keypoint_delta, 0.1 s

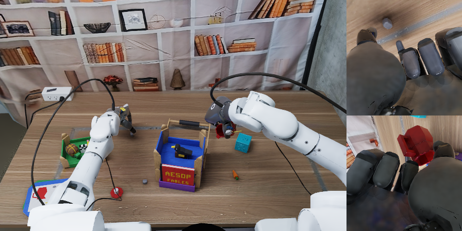R 164 715 691, 47 84 28, 46 4 -89, 42, tips -63 -139 232, -64 -196 232, -28 -136 138, -7 -141 132, 7 -152 120. L -198 916 898, 11 99 5, -42 1 91, 45, tips -69 140 222, -68 195 222, -32 148 126, -15 158 120, 5 162 111. Camera 963, -1 68 73, 100 1 0

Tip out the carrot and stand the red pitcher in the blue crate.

R478492509488518459462516498t500500500m500500500 L500500500498500504502500496i500500500m500500500r500500500
